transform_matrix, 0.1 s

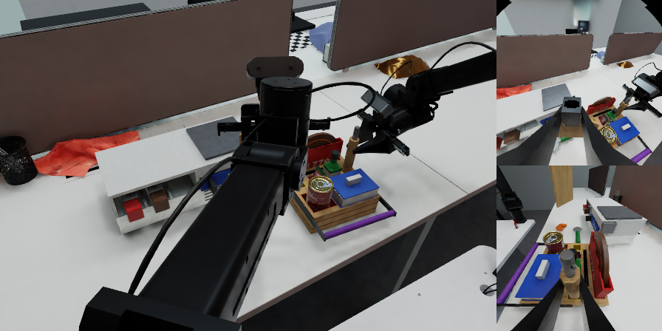R 361 -170 124, 7 94 -33, 100 -8 0, 22. L 340 77 300, 87 -40 -27, -42 -91 0, 26. Camera -113 349 631, 68 -35 -65, -45 -89 0
right matrix: 0.022 0.997 0.073 0.361 0.334 -0.076 0.940 -0.170 0.942 0.004 -0.334 0.124; gripper: 0.022
left matrix: 0.247 -0.419 0.874 0.340 -0.118 -0.908 -0.402 0.077 0.962 -0.004 -0.274 0.300; gripper: 0.026

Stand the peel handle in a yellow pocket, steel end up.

right matrix: 0.018 0.997 0.076 0.362 0.339 -0.078 0.938 -0.171 0.941 0.009 -0.339 0.114; gripper: 0.000
left matrix: 0.247 -0.419 0.874 0.340 -0.117 -0.908 -0.402 0.077 0.962 -0.003 -0.274 0.300; gripper: 0.000
